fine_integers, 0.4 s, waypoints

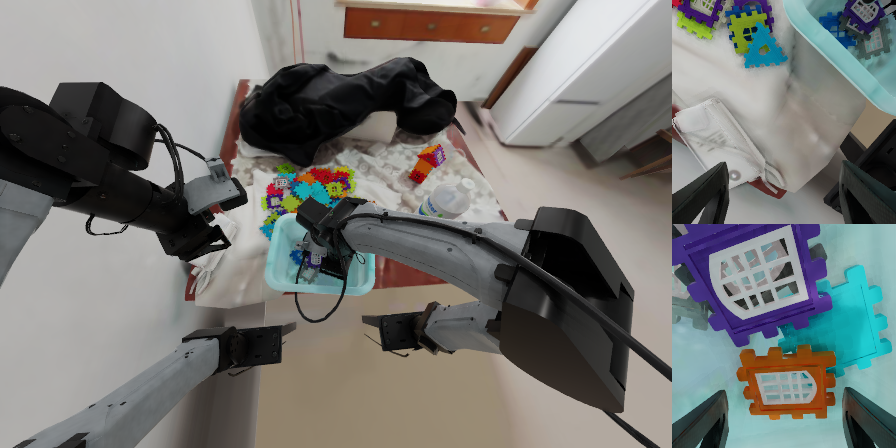R 186 -32 27, -3 -1 -100, 92 -39 -2, 66. L 218 206 214, 13 -14 -98, -83 -56 -3, 66. Camera 61 4 552, 41 -7 -91, -9 -100 4
18570,-3233,2721,-26086,-17368,422,6628,21765,20603,21389,27081,-14382,2773,6551

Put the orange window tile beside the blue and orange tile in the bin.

18497,-4568,18527,-26616,-16490,292,6559,21763,20603,21385,27080,-14379,2755,6618
